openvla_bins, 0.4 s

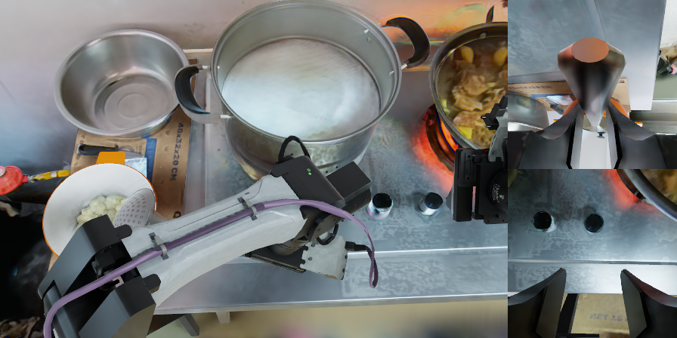R 331 44 687, -3 -18 98, 100 -5 2, 59. L -10 115 725, -18 35 92, -26 89 -39, 24. Camera 803, -1 -49 -87

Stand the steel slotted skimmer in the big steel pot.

128 128 128 128 128 128 175 129 128 127 129 129 128 0
